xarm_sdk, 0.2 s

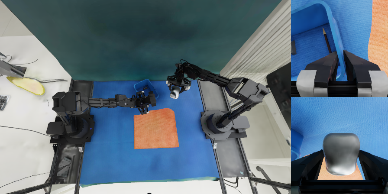R 219 -198 126, -20 7 -98, -31 -95 0, 59. L 159 -8 62, 32 -46 -83, -95 -20 -26, 6. Camera -176 3 944, 40 0 -92, -3 -100 -2
right.set_servo_cartesian([219.1, -198.3, 126.2, -179.9, 12.0, -18.2])
right.set_gripper_position(726)
left.set_servo_cartesian([159.2, -7.9, 62.2, -162.8, -29.9, -86.7])
left.set_gripper_position(75)

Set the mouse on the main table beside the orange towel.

right.set_servo_cartesian([225.0, -229.3, 108.0, -180.1, 12.0, -12.5])
right.set_gripper_position(212)
left.set_gripper_position(0)
